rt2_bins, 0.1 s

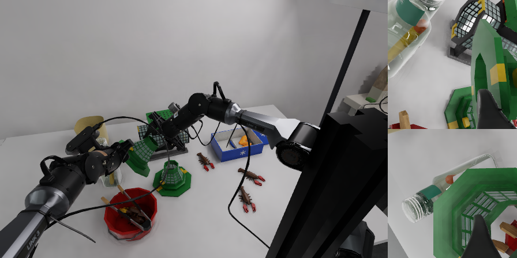R 400 129 201, 27 66 -70, -46 -55 -70, 50. L 336 224 221, 78 -20 -60, 19 -84 51, 27. Camera -143 116 650, 78 -18 -60, -22 -98 0

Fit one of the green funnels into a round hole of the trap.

0 128 128 128 128 128 128 143 129 127 127 128 128 128 189
